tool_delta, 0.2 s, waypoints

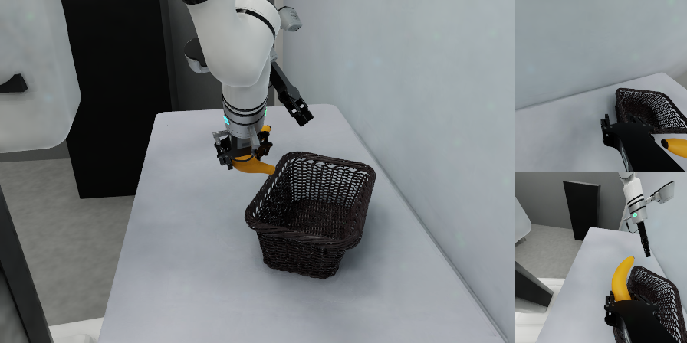R -30 353 689, -5 77 64, 97 -12 22, 41. L 95 372 919, 55 75 -36, -30 -21 -93, 54. Camera 539, -1 48 88, 100 2 0

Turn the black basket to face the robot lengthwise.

R472512477500498499459 L501513514500500500499
